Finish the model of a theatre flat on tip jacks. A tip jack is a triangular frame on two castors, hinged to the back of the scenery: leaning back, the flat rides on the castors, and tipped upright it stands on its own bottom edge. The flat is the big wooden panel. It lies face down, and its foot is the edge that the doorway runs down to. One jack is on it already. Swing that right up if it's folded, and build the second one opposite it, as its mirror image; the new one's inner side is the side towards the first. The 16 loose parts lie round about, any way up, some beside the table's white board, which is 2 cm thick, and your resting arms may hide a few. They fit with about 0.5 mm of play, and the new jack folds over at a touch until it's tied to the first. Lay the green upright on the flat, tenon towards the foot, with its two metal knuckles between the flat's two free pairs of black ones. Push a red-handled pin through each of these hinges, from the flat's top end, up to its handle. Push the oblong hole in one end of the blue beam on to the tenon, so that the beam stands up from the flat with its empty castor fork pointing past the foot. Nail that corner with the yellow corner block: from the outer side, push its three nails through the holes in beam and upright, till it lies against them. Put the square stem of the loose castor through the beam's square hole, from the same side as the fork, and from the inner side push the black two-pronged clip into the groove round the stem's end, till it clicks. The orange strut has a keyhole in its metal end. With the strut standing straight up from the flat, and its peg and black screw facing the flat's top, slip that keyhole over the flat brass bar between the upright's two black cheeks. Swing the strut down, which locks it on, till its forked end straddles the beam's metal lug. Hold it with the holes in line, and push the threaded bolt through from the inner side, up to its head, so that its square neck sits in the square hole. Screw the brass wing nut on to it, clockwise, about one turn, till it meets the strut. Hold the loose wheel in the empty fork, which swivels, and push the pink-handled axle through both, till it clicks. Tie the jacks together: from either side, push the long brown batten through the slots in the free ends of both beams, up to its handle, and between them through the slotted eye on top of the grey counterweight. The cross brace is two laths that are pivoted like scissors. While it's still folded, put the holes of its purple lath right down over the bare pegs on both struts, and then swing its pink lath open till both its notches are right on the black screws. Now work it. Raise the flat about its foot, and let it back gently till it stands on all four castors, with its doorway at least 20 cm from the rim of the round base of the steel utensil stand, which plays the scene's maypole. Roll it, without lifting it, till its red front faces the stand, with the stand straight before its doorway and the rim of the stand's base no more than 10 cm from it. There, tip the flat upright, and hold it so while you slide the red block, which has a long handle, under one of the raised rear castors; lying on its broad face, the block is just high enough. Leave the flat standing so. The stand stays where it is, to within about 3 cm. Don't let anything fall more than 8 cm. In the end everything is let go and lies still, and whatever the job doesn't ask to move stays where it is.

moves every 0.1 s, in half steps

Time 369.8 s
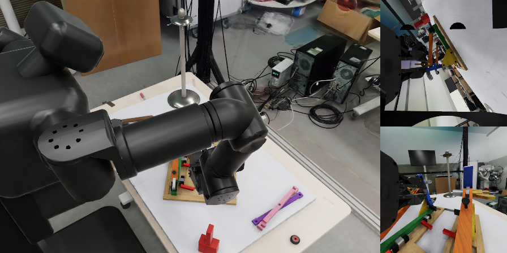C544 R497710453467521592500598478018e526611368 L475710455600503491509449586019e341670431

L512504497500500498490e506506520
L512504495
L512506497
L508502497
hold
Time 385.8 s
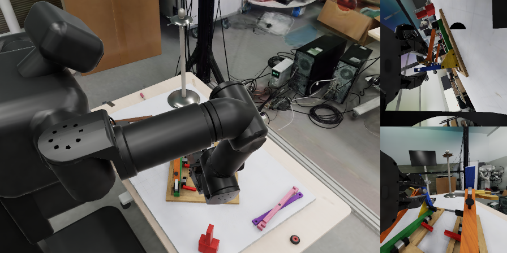C544 R496710453466521592500598478032e526611368 L482709453600503496504470595059e358657489

R514504499 L496502494410500505500
R514502499 L496502496400498504500
R512502497 L494504496398496504500
R508502497 L493504492398498504500
R508502497 L495502490398498504500
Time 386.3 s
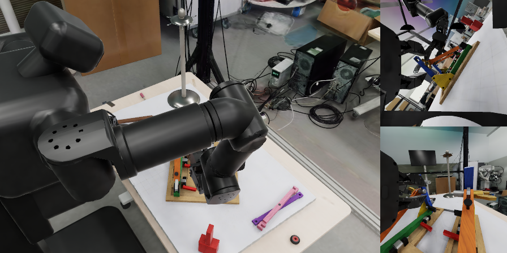C544 R497710453467521592501598478032e526611368 L482710454600504496501559581059e358658487

R508502497 L497496490404498503500
R508502497 L495494490438500503500
R508502497 L497494490436500503500
R508502497 L498498494414498505500
R506504498 L500488496440498501500
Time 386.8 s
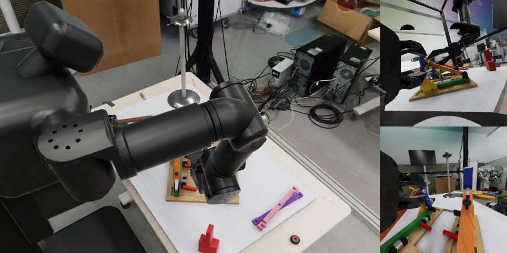C544 R498709453467521592501598478032e526611368 L481711453600505496497597526059e357655489

R504504498 L502488496438498499500
L498498494408498503500
L500494500400498504500
L500494506400496504500
L503496508400496502500
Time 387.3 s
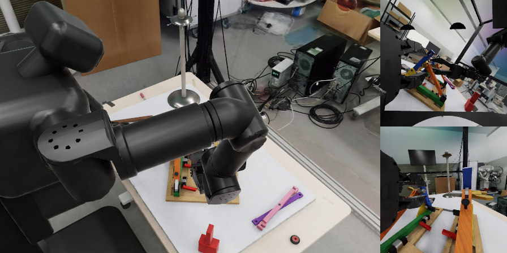C544 R498710453467521592501598478032e526611368 L481709452600504495494585447059e357652491

L502500504400496502500
L500504506400496504500
L498504502444498502500e496528474
L496508498488500501500e493510486
L496502498
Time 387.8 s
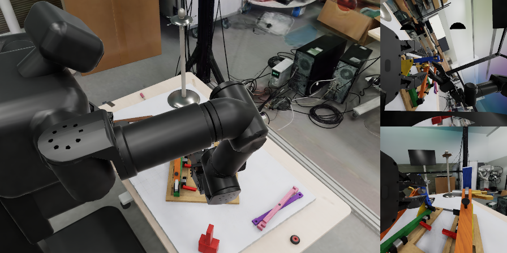C544 R498710453467521592501598478032e526611368 L481709453600502495495537407059e358659486

hold
hold
hold
L504502498498500498476
L510504497496500496476
L514506497496500496482
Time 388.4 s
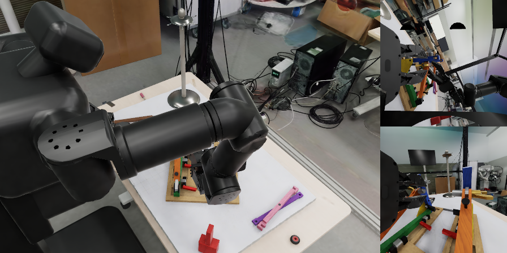C544 R498710453467521592501598478032e526611368 L482709453600501495495535407040e359661485

L514506497496500496493
L510504499
L508504499496500496500
L510504499496500494500
L510506499
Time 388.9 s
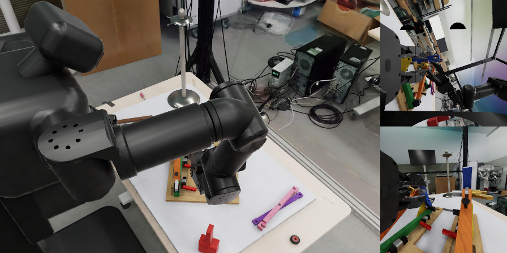C544 R498710453467521592501598478032e526611368 L485710452600497496497532405037e362665483

L506502500498500500463
L502500498498500500463
L500500498500500500473
L500498498500500500482
L500498498500500500482
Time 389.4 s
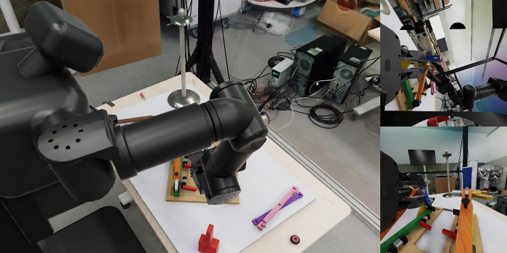C544 R498710453467521592501598478032e526611368 L485711452600497496497532405019e362665483

L500498498500500500482
hold
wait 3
L500500500536500497490
L500500500572498497490
L502498500546498499490
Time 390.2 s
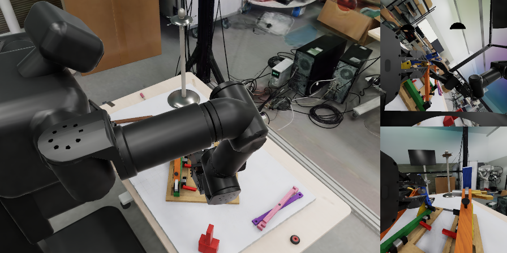C544 R498710453467521592501598478032e526611368 L485711452600497495498558418019e361663485

L500496500510500499490
hold
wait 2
L502500500536500497490
L502500500572498497490
L500498500546498499490
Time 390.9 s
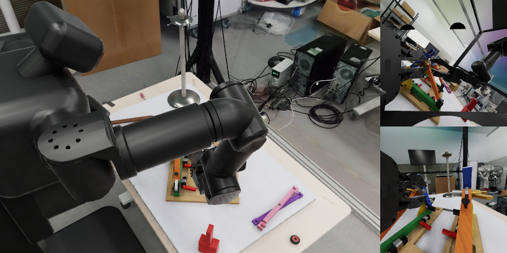C544 R498710453467521592501598478032e526611368 L486711452600497495499579439019e360660487

L498498498508498499490
hold
hold
L500500500536498499490
L502500500572498497490
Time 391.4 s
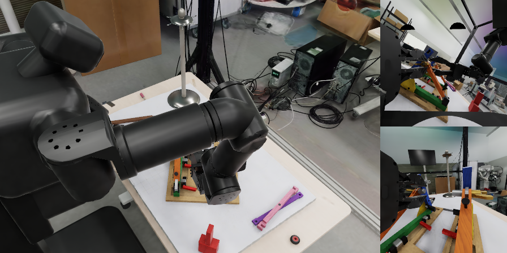C544 R498710453467521592501598478032e526611368 L486711452600497495501591459019e359659487

L500498498544498499490
L500498500508498499490
hold
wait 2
L500500500536498499490
L500500500572498497490
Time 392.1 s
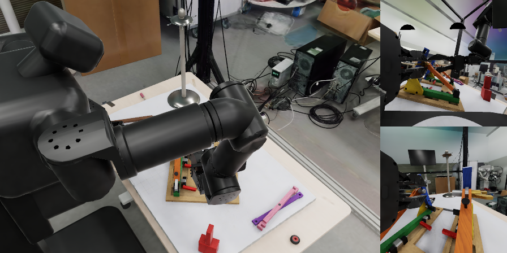C544 R498710453467521592501598478032e526611368 L486711452600497495502598481019e358659487

L498498498544498499490
L498500500508498501490
hold
hold
L500500500536498497490
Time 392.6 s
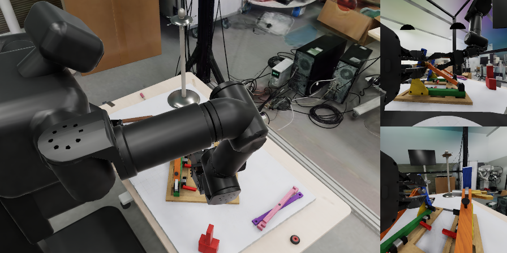C544 R498710453467521592501598478032e526611368 L486710452600497495503600506020e358659486

L500500500572498497490
L500502500546498499490
L500500502510498499490
hold
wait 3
L502500502500500500515
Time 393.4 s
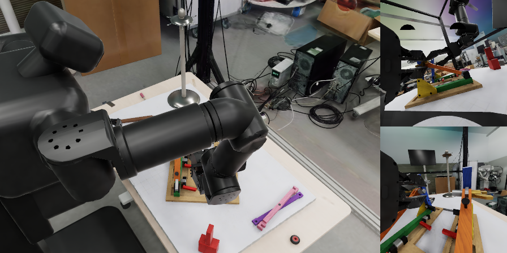C544 R498710453467521592501598478032e526611368 L485711452600497495504595531020e358661485

L502500502500500500515
L502500502500500500513
L500500500500500500506
hold
hold
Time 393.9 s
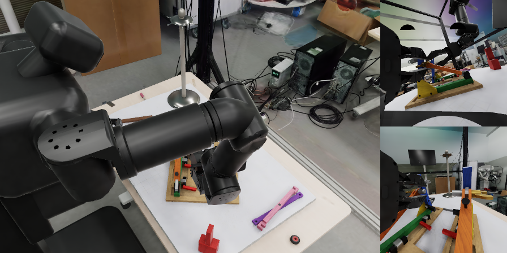C544 R498710453467521592501598478032e526611368 L486710452600497495504595531033e358661485

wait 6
R510492471 L474498502500498502500
R520486444 L446494504498498506500
R527484432 L432494501497498508500
R515490461 L460476505494492521511
R505496488e497490510 L488460507492488533511
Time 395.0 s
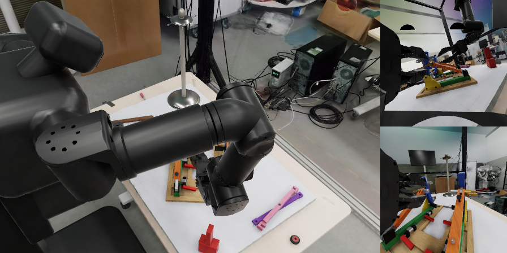C544 R502708442468521592501597478032e528607362 L476709454600507500494595530036e353652489

R498496500e493494519 L506438506490488531509
L511438507488488531500
L513436509488488529500
L515434511488488529500
L515442511488488529500
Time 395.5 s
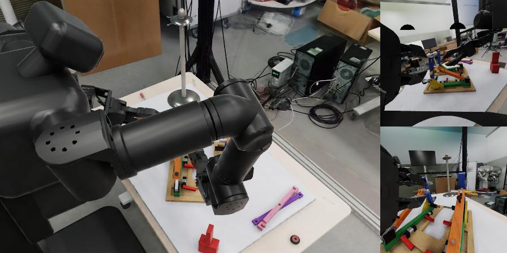C544 R502708442468521592501598478032e528607364 L477696458591541510458589517044e354642496

L517444511488490529500
L517456511486490529500
L521460512486490525500
L521468514484492527500
L521470518484494527500
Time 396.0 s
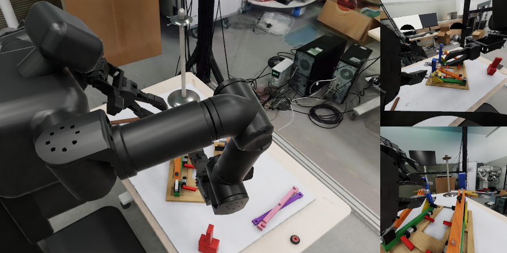C544 R502707442467521592501598478032e528607364 L479690460574567509433574501044e361645498

L524468520486494525500e552538502
L524474522484494527500e560542499
L524474520480496526500
L524472526482498525500
L522476526482500525500
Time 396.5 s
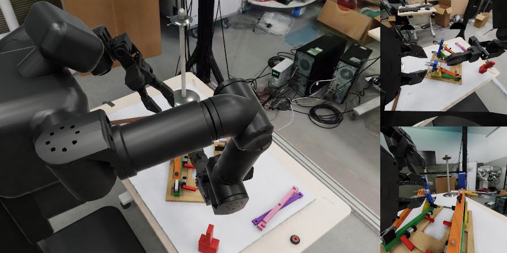C544 R502707442467521592501598478032e528607364 L483685463550587496414549487044e378652499

L522476524480502526500
L522478524478504526500
L522478524478506526500
L520490527478508524500
L522502524476510524500e545470517
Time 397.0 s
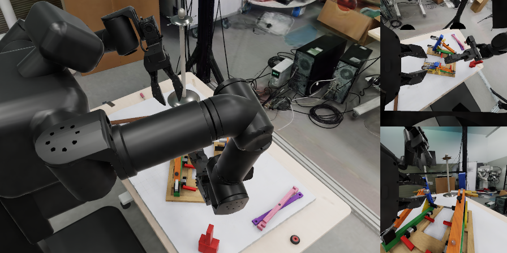C544 R502707442467521592501598478032e528607364 L487682467526593473404523486044e393652500

L518522525476514524500e543468515
L518534529480516522500
L516544523478520522500
L516546521477524520500
L511546507487514513500e540484499
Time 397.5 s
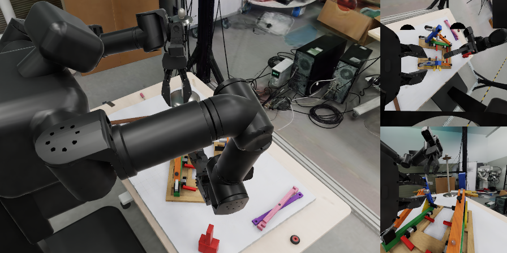C544 R502707442467521592501598478032e528607364 L490690472504588453400505501044e406650500

L506542496494504506500e513478509
L498536494
L497530492498502502500
L499524492
L497520492498502502500e506484506
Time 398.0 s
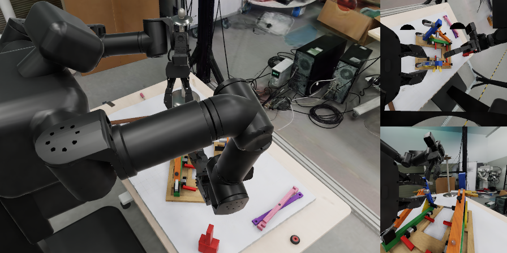C544 R502707442467521592501598478032e528607364 L492698469501586450400503504044e408649501

L498516494e503478510
L496512500
L498512496
L498512494
L498514494e502488506
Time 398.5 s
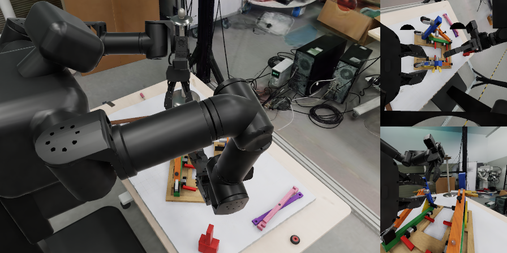C544 R502707442467521592501598478032e528607364 L492701468500586450400503504044e409646502

L498512494e503484508
L496504502502502502460
L498500504500500502460
L498500502500500500464
L498500500500500500483
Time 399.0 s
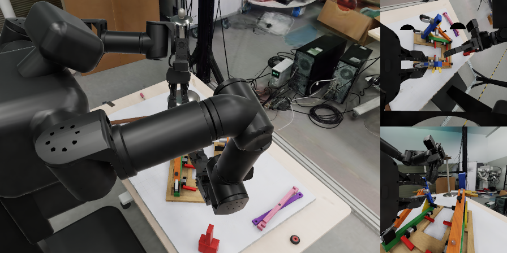C544 R502707442467521592501598478032e528607364 L491702468500586450400502504019e408645503

L498500500500500500482
L498500500500500500482
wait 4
L500500500499506484490
L502500500500510468490
L498500500499510464490
L498500498499510464490
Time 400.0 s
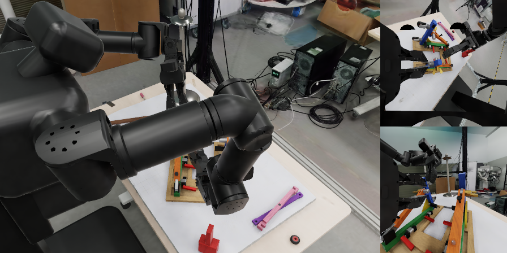C544 R502707442467521592501598478032e528607364 L492702467516585449403524510019e401645504

L500500498497510464490
L500500500497510464490
L498500500499510464490
L498500498499510464490
L498500498499510464490
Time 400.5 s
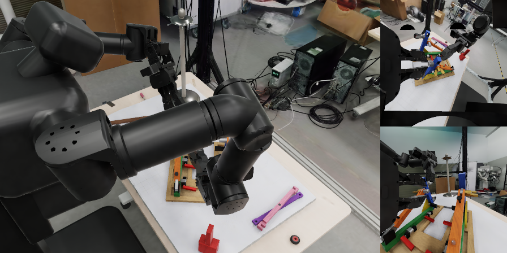C544 R502707442467521592501598478032e528607364 L492702467539575446419555518019e391645504

L500500500497510464490
L500500500497510464490
L498500500497510464490
L498500500497510464490
L498500500497510464490
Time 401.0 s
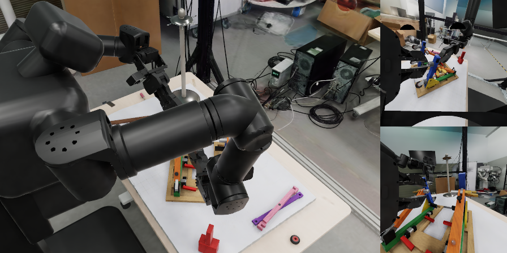C544 R502707442467521592501598478032e528607364 L493701467556557440445580524019e386647503

L500498500497510464490
L500498500497510466490
L500498500497510464490e497528484
L500498500497508464490e497530482
L502498500497508464490
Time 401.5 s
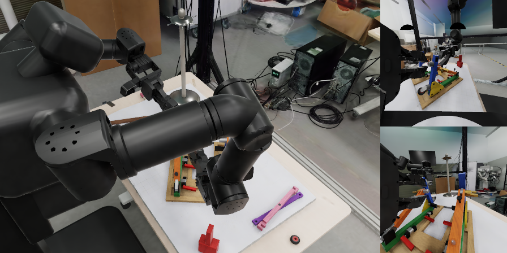C544 R502707442467521592501598478032e528607364 L493701467566535434477594527019e384652501

L502498500497510464490
L502498500497510464490
L500498500497508464490
L502498500496504480490
hold
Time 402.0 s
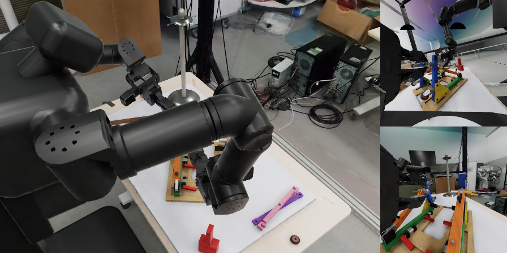C544 R502707442467521592501598478032e528607364 L493701467568517429504596526019e384655498

hold
hold
hold
L500500498500500500515
L500500498500500500515
L500500498500500500513
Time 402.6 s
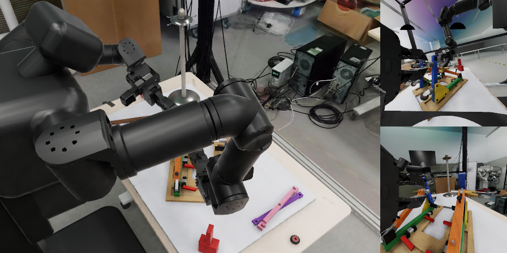C544 R502707442467521592501598478032e528607364 L493700467568516428504597526029e384656498

L500502500500500500506
hold
hold
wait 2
L487498513
L478496524
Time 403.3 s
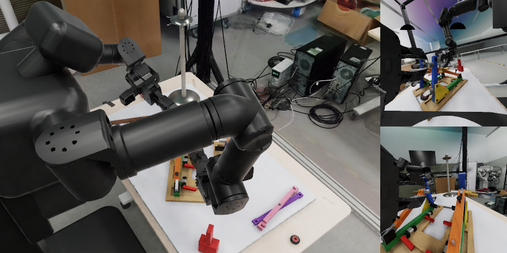C544 R502707442467521592501598478032e528607364 L492700467568516428504597525032e384655498

L474498528
L480498522
L483500517
L487500513
L489500513
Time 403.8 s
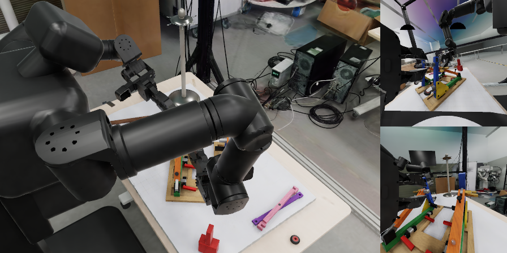C544 R502707442467521592501598478032e528607364 L487699472568516428504597525032e381652500

L489500513
L489500513
L489498511
L491500509
L494500504
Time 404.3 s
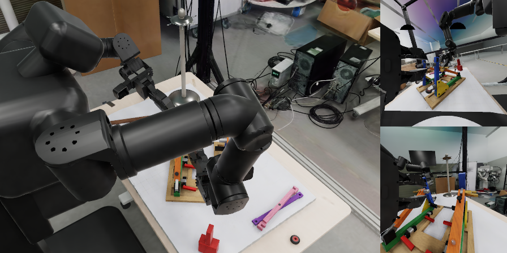C544 R502707442467521592501598478032e528607364 L485698475568516428504597525032e380651500

hold
hold
hold
hold
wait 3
R500518496488508497474
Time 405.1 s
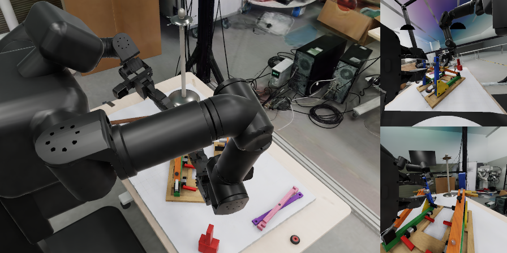C544 R502708442469523592501597476029e527606365 L485699475568516428504597526032e380651501

R500536494475514494474
R493536492471514494481
R494532496471514494495
R492530501473514494500e500488496
R492530501473514494500e503496490
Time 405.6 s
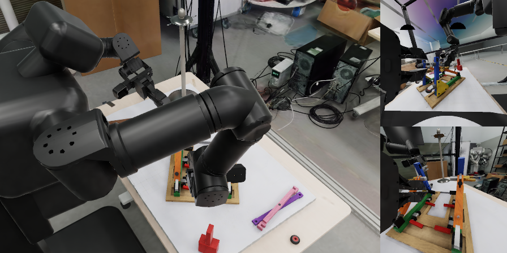C544 R503720439484550585502586450004e526602367 L485699475568516428504597526032e380651501

R496530500474516496500
R492530501474514496500
R492532503473514494500e498510506
R490532503473514494500e500518504
R488532505480514496500
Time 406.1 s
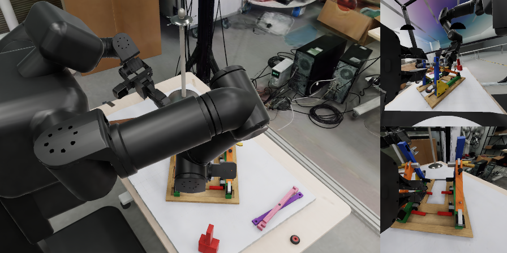C544 R504730437500571570498570429004e526603368 L485699475568516428504597526032e380651501

R487528509486508497500
R489524509488506499500
R497516510492504499500e504524494
R495510514e509528483
R499510512
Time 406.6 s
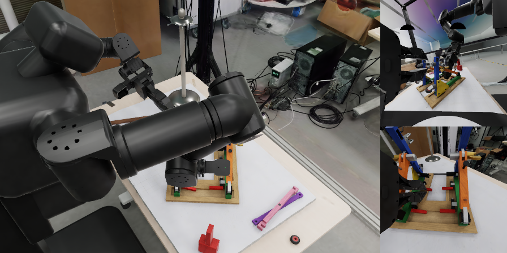C544 R502735438503577564497564423004e525609370 L485699475568516428504597526032e380651501

R499510512
R499510512
R497510512e505524488
R497510512e507526483
R501508508
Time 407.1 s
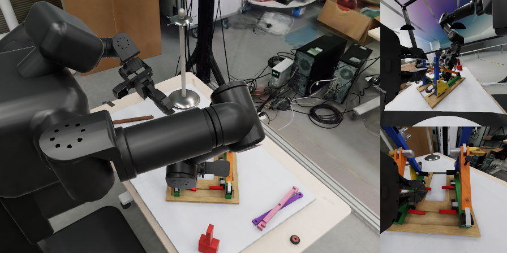C544 R502738439503577564497564423004e526613369 L485699475568516428504597526032e380651501

R499502508
R500498506
R498498506
R500498506
R500498504
R500498504
R498498504
R498498504
R498498504
R498498504
R498498504
R500498504
hold
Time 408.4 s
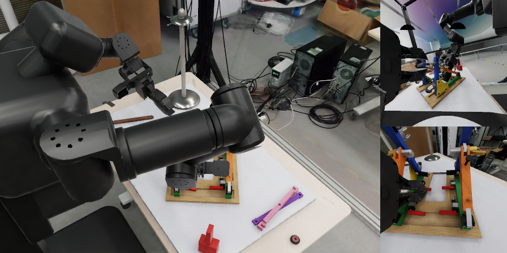C544 R502738440503576564496564424004e526614369 L485699475568516428504597526032e380651501

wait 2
R500506506
R503512508
R501512508
R499506510
R497502512e503516490
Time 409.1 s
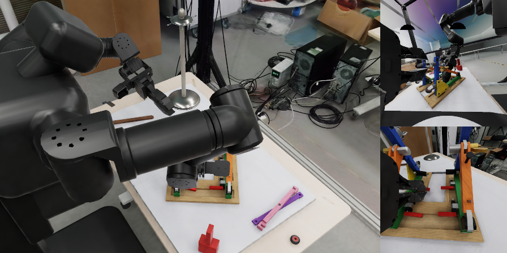C544 R503740442503576564496565424004e526615369 L485699475568516428504597526032e380651501

R499500510e505516486
R500498504
R500492504
R499476490
R498460476
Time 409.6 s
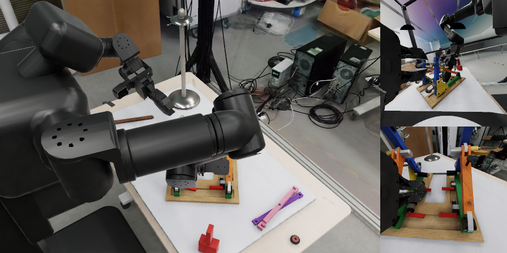C544 R502737442503576565496565424004e527615366 L485699475568516428504597526032e380651501

R500468452
R501484430
R500492420
R500498420
R500506418
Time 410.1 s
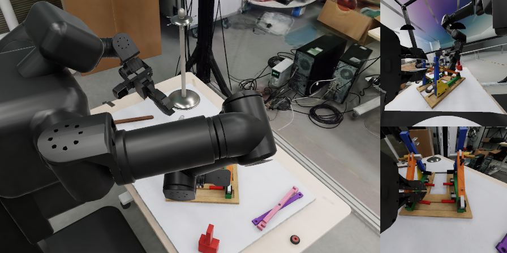C544 R501732428503575566496566425004e530610358 L485699475568516428504597526032e380651501

R500512426
R500520448
R501526464e497510510
R500530478e496514520
R501528490
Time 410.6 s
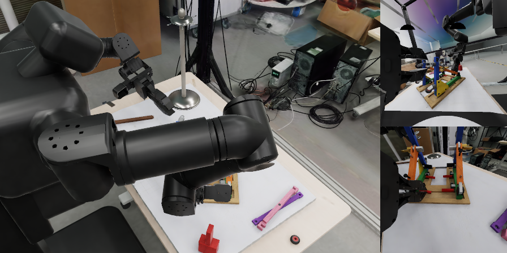C544 R501737418503576565496565424004e530612356 L485699475568516428504597526032e380651501

R502522496
R500520498
R500512504
R499504508
R499500510
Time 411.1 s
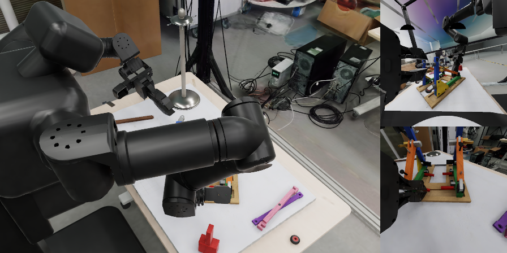C544 R501740418503577564496564424004e530614358 L485699475568516428504597526032e380651501

R499500512
R500494506
R500488498
R500458478
R501434460
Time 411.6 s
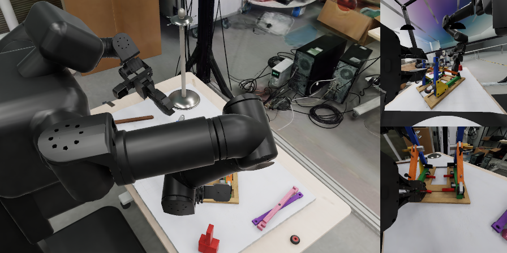C544 R500735417503576565496565424003e530611356 L485699475568516428504597526032e380651501

R504456468e501452488
R505486488e498482504
R501502492
R501504492
R501504492
R501504492
R501504492
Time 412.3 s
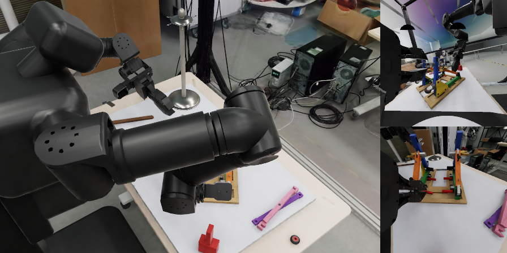C544 R501731415503576565496565424003e530605355 L485699475568516428504597526032e380651501

R501504492
R502502494
hold
hold
hold
hold
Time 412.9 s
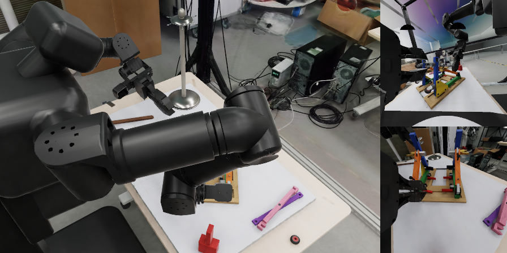C544 R501731414503576565496565424003e530605355 L485699475568516428504597526032e380651501

R518488497500516506540
R536478493499530512540
R546468502501536514540
R547466508503536514533
R547468506503536516521
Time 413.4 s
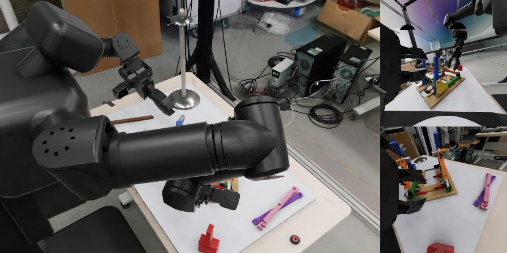C544 R510727411511579561468561427056e531602342 L485699475568516428504597526032e380651501

R546470504503534516512
R553474506505536514500
R553478506503536512500
R550482504503536514500
R553484506503536514500
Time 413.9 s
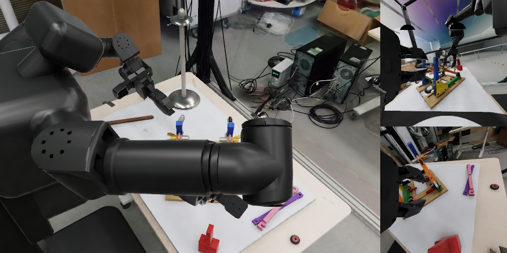C544 R520723409518580556441555441063e531601330 L485699475568516428504597526032e380651501

R552488502503536514500
R550488504503534512500
R550490502501534514500
R550492502501536514500
R552490502503536514500
